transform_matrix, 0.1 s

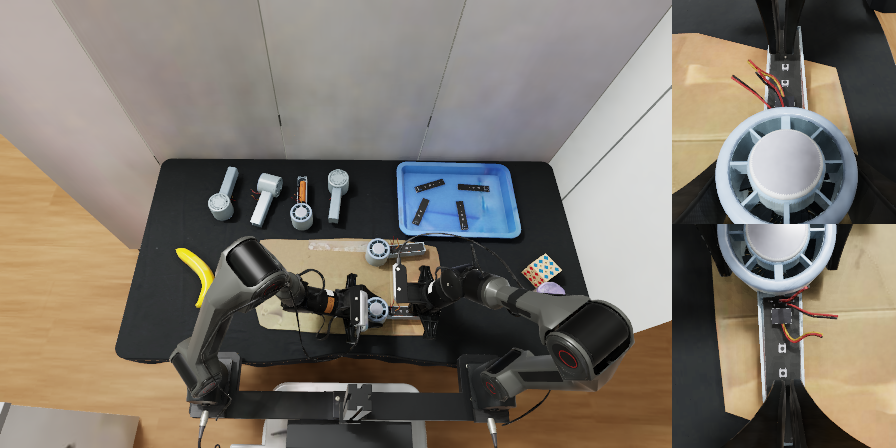R 158 -150 60, 2 24 -97, 100 -1 1, 0. L 158 -64 31, 0 -85 -52, -100 0 0, 59. Camera -110 30 1013, 46 1 -89, 2 -100 0
right matrix: 0.011 1.000 0.017 0.158 0.970 -0.015 0.242 -0.150 0.242 0.013 -0.970 0.060; gripper: 0.000
left matrix: -0.001 -1.000 -0.003 0.158 -0.520 0.003 -0.854 -0.064 0.854 0.000 -0.520 0.031; gripper: 0.059

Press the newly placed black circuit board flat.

right matrix: 0.010 1.000 0.015 0.156 0.970 -0.013 0.242 -0.150 0.242 0.012 -0.970 0.057
left matrix: 0.000 -1.000 -0.002 0.158 -0.520 0.002 -0.854 -0.064 0.854 0.001 -0.520 0.032; gripper: 0.018
